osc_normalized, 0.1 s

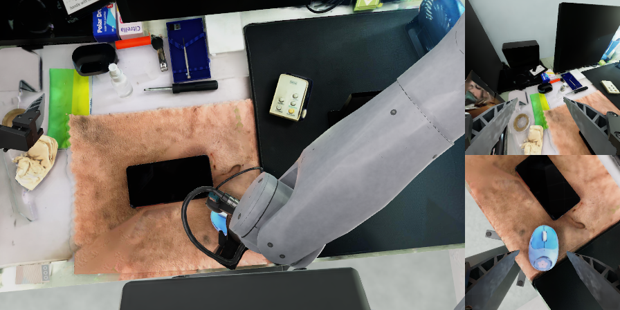R 168 -10 50, 11 16 -98, 83 -56 0, 81. L 350 296 194, 76 -22 -61, -27 -96 1, 83. Camera 85 5 859, 23 -1 -97, -6 -100 0

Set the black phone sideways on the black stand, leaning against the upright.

[0.064, 0.072, 0.034, 0.031, -0.008, 0.154, -1.00, 0.000, 0.000, 0.000, 0.000, 0.000, 0.000, -1.00]
